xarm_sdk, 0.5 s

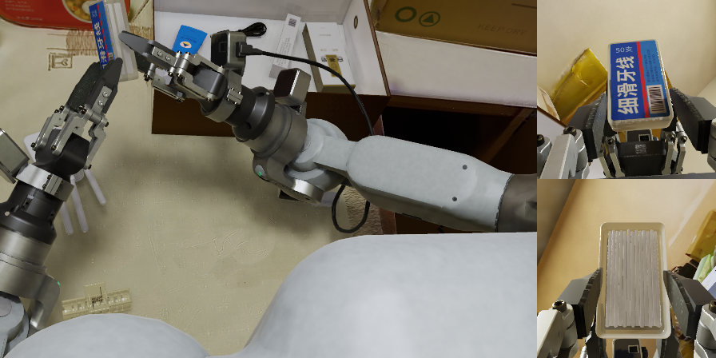R 469 196 280, 14 87 47, 55 32 -77, 51. L 443 210 267, 81 -44 38, -55 -34 77, 51. Camera -24 208 829, 49 -24 -84, -12 -97 20
right.set_servo_cartesian([469.2, 196.0, 280.2, -58.5, -25.7, -24.2])
right.set_gripper_position(430)
left.set_servo_cartesian([442.7, 209.8, 267.2, 63.5, -31.0, 75.8])
left.set_gripper_position(429)

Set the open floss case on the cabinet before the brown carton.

right.set_servo_cartesian([466.7, 177.2, 271.5, -58.4, -25.9, -24.3])
right.set_gripper_position(653)
left.set_servo_cartesian([442.6, 209.5, 267.1, 63.5, -31.0, 75.8])
left.set_gripper_position(328)
